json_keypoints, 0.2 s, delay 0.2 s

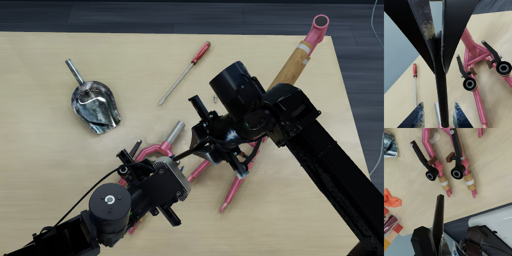R 278 -16 269, 12 52 -85, -73 -53 -43, 10. L 251 26 255, 76 -59 -27, -64 -59 -49, 27. Camera -11 -6 849, 50 0 -86, 0 -100 0
{"right": {"points": [263.7, -78.8, 371.0, 289.0, -8.3, 276.0, 266.7, -24.5, 262.9]}, "left": {"points": [159.6, 96.6, 287.3, 235.4, 11.6, 243.0, 265.6, 39.5, 266.1]}}

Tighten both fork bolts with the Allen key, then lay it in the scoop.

{"right": {"points": [263.7, -78.4, 368.8, 285.3, -12.0, 270.6, 270.7, -22.8, 262.2]}, "left": {"points": [159.7, 96.2, 287.2, 235.1, 10.6, 242.8, 266.1, 39.3, 266.4]}}
